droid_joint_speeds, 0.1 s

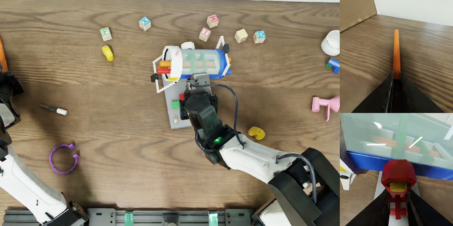R joints 37 93 34 26 25 14, 367 -59 100, 86 13 -49, 16 -99 2, 27. L joints 37 127 57 39 14 8, 443 532 16, 81 31 -50, 36 -93 0, 15. Camera 40 33 856, 32 -3 -95, 0 -100 4

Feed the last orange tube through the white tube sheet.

[0.00, 0.00, 0.00, 0.00, 0.00, 0.00, 1.00, -0.16, -0.42, 0.28, -1.06, 0.28, 0.76, 1.00]
